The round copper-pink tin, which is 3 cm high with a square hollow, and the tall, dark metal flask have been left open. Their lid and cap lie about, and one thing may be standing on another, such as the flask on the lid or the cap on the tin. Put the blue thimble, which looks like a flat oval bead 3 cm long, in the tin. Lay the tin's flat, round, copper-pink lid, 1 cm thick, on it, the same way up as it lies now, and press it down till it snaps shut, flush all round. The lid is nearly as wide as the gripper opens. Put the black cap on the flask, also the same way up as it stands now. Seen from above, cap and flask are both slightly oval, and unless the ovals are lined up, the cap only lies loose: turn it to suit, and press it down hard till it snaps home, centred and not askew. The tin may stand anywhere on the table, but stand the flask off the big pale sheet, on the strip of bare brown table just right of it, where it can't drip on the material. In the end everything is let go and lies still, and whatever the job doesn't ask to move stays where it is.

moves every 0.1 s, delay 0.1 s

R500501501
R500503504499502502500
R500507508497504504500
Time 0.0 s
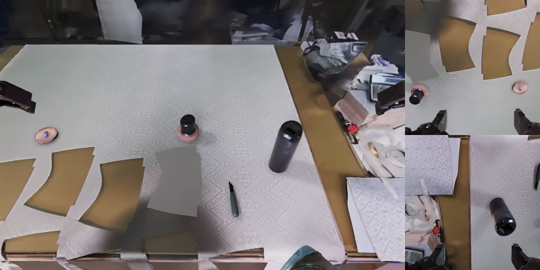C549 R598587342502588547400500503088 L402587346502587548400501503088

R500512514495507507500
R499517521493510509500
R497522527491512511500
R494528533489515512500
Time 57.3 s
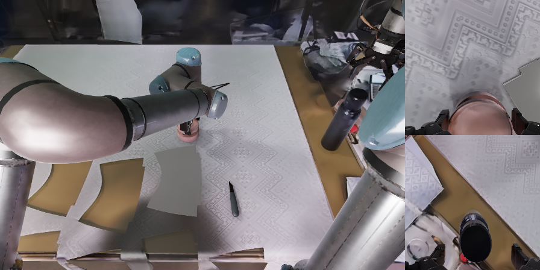C549 R625619406500600500429500571088 L489680417500600500460500408083

L500509499
L500507499
L500505499500500500514
L500504499500500500505
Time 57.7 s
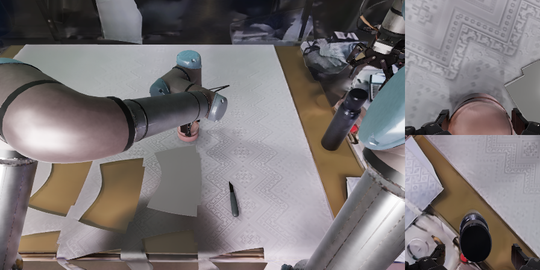C549 R625619406500600500429500571088 L489682417500600500460500408083

L500504499500500500505
L500503499500500500505
L501497499
L503490499
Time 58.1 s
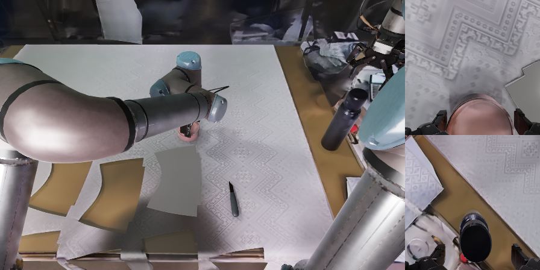C549 R625619406500600500429500571088 L489683417500600500460500408088

L501484499
L500478500
L500478501
L497482503500500500460
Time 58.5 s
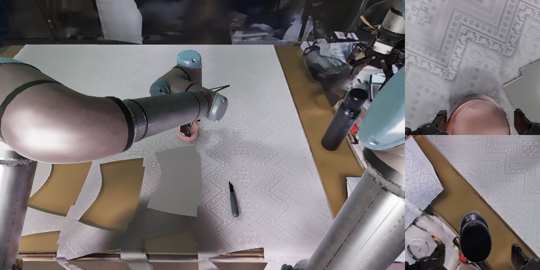C549 R625619406500600500429500571088 L489681417500600500460500408088

L494486504500500500460
L491489506500501500460
L488492507
L489493507501500499460
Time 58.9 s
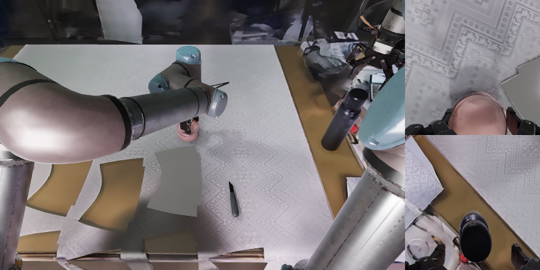C549 R625619406500600500429500571088 L488678417499600499460499408064

L490494506501500499471
L492498505501500499479
L494501504501500500479
L495504503500500500494
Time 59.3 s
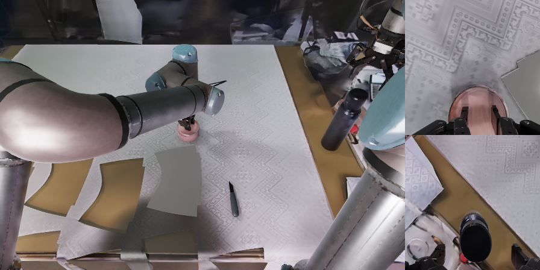C549 R625619406500600500429500571088 L486677418500600500460500409030

L497505502
L497507502
L498508501
L498507501
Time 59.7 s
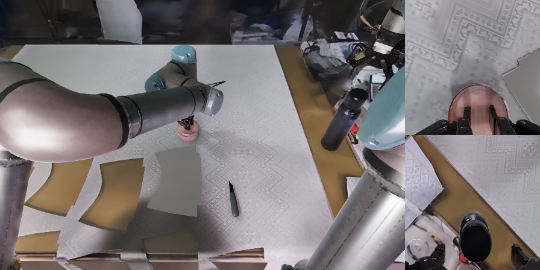C549 R625619406500600500429500571088 L486678419500600500460500409027

L498506500
L498503501
L498502501
L498502500
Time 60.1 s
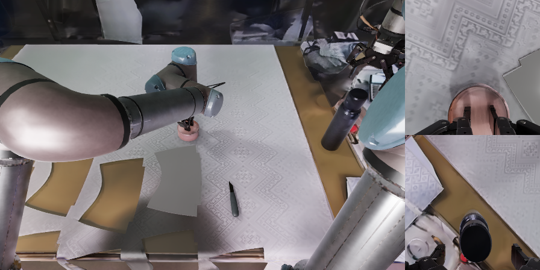C549 R625619406500600500429500571088 L486680419500600500460500409027

L498501500
L498496500500500500540
L498490500500500500540
L498484500500500500540
L498478500500500500540
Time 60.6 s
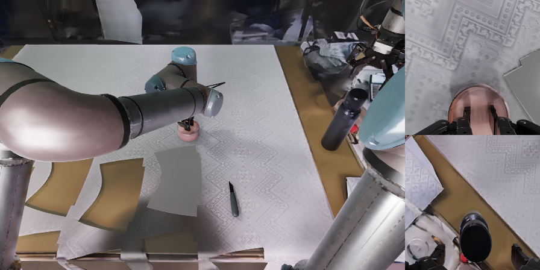C549 R625619406500600500429500571088 L485680419500600500460500409035

L499473501501500500540
L500471502501500500529
L500471502501500500521
L500471502500500500521
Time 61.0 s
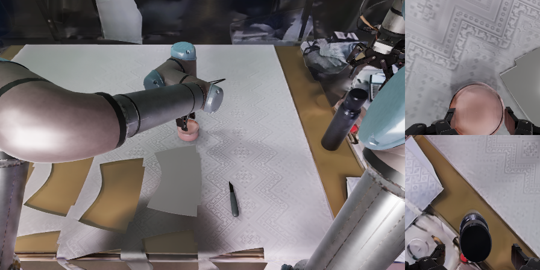C549 R625619406500600500429500571088 L485675418500600500460500409074

L500473501500500500506
L500478501
L500484501
L500489501
